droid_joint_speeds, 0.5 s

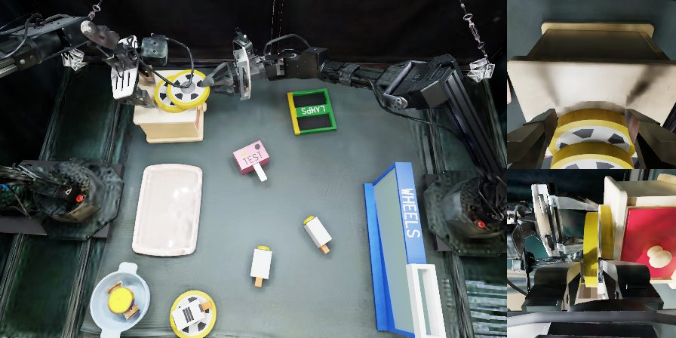R joints -38 53 -24 110 59 -34, 256 167 140, -29 96 0, -2 0 -100, 14. L joints 64 -15 38 -19 57 66, 237 294 132, 3 -33 -94, 99 11 0, 61. Camera -201 28 784, 36 2 -93, 4 -100 -1

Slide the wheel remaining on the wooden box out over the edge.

[0.00, -0.36, 0.37, -0.09, -0.09, 0.03, 1.00, 0.00, 0.00, 0.00, 0.00, 0.00, 0.00, 0.05]
